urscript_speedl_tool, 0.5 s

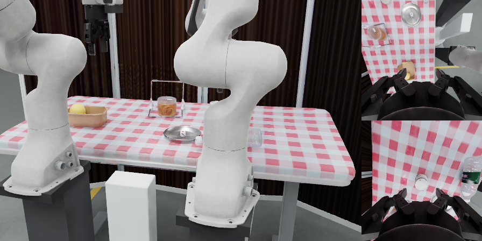R 146 370 1407, 0 100 0, 9 0 -100, 85. L -285 208 1283, -1 100 -4, -26 -4 -97, 85. Camera 518, 0 34 94, 100 0 0

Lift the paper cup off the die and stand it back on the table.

speedl(in_tool([-0.001, 0.003, -0.001, 0.00, 0.00, 0.00]), a=5) # right
rq_move(0) # right
speedl(in_tool([0.000, 0.000, 0.000, 0.00, 0.00, 0.00]), a=5) # left
rq_move(0) # left
